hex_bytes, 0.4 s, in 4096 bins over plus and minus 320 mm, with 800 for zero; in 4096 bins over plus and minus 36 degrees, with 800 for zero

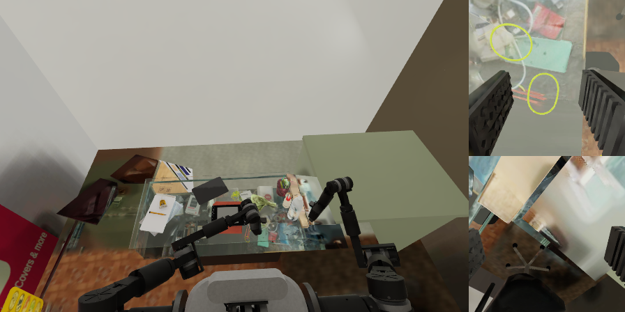R 425 1172 547, 0 100 0, 71 0 70, 80. L 117 1238 510, 27 96 1, 6 0 -100, 43. Camera 1268, -1 77 64, 100 2 0

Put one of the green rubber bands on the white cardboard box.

8008008008008008000007EA7FD842800800800742
